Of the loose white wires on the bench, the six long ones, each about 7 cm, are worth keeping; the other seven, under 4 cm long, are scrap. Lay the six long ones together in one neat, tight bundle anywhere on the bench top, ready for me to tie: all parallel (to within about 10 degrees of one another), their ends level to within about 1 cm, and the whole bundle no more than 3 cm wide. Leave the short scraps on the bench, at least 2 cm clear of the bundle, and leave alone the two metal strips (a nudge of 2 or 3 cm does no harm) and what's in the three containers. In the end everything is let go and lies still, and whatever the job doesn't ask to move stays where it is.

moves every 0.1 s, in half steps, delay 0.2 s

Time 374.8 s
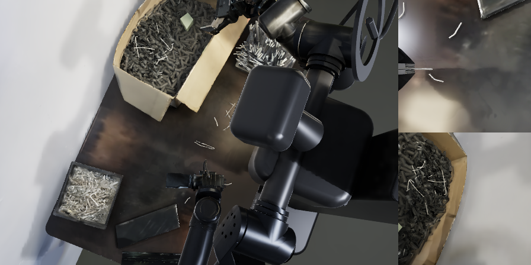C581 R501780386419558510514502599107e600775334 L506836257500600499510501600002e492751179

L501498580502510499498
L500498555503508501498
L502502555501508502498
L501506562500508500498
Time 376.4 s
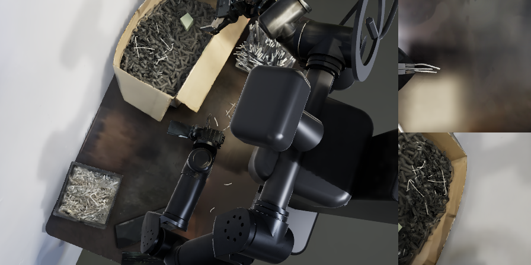C581 R501780386419558510514502599107e600775334 L506840291500600500532500595002e482762212

L503512505500508500498e485490516
L502510504500506500498e483488515
L499504503
hold
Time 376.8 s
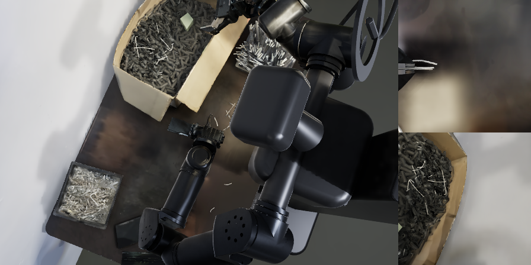C581 R501780386419558510514502599107e600775334 L506842292500600500537500593002e481761214

hold
L504500503
L504500503
hold
hold
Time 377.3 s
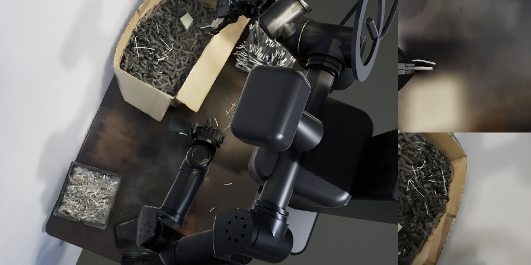C581 R501780386419558510514502599107e600775334 L506842292500600500537500593002e480760215

hold
R503500501498506505485 L500500500500500500514
R505500502497510512485 L500500500500500500509
R513504498496520520473 L500500500500500500506
R521508497493526523481e569468431
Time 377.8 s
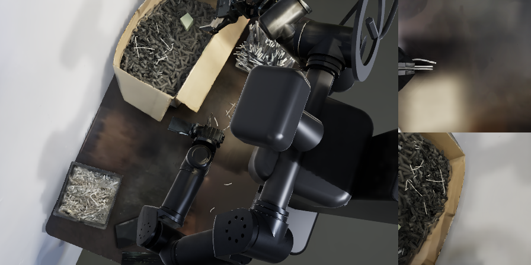C581 R501780386417555511515503599099e601775331 L506843292500600500537500593007e480760215

R535518485492528524473 L501480497e484484499
R547528482494530520482 L500460496e478478495
R550548456486518507474 L500444482501502502507
R544552435479504497482e576434473 L503440470500500500507
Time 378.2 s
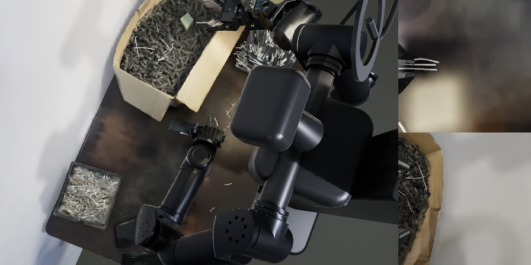C581 R504779385411536528534511593063e615767318 L506839292500600500537500593011e478758214

R538542435479502497489e562438481 L507438463500500500505
R531536441480498494482 L507458450501500502505
R526534443478492491484 L511480435e491470444
R520526448480490490489e534470524 L516492423e494468441
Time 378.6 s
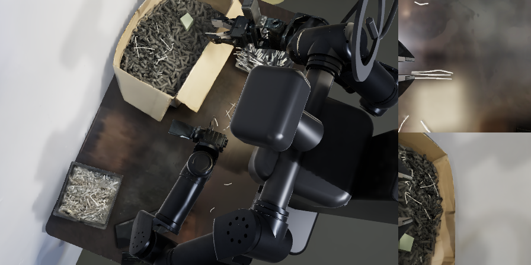C581 R511786374412540525536523590044e627757313 L507829286500600500538500593018e476754209

R514514469488494493500e533472537 L511494448
R512518470489492492500 L511498448
R511518464485490492500 L514498436
R513520458482488491500e522480545 L520500422
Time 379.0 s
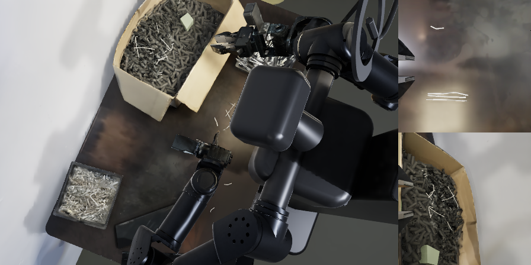C581 R514791365413547515533533588032e633751316 L510827274499600500538500593021e475750199

R509512473488492493500e526476554 L518502445
R516524468487488486500 L516502446
R516528455481484483500 L517500434e514466447
R510520471486488489500e508490549 L517500443e511472457
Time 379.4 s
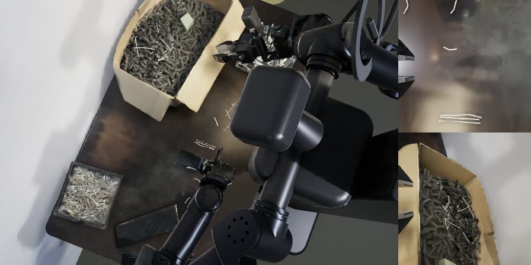C581 R516794357415553503529541586032e636748323 L512827263499600501538500593021e478746188

R508518470488488488500e503494561 L509500463
R516532450482480480500 L504498471
R513534445480476476500 L506500471
R509530454482478477500 L507500479
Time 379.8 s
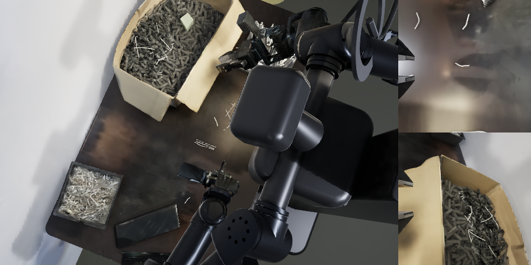C581 R519799349422561487526550583032e637748333 L514827253499600500538500593021e480741181

R506528457487476477500 L506500488
R505530455489474477500 L504500494
R503530456492474475500
R502530459495474476500
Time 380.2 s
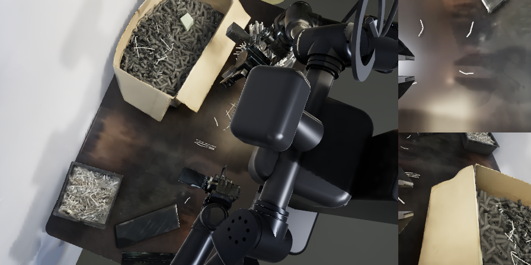C581 R522806337438571467522556580032e630753344 L515827250499600500537500593021e481740179

R501528460496472478500e437514586
R502530462498470477500e432502599
R508534465504468476500
R504532467507468479500
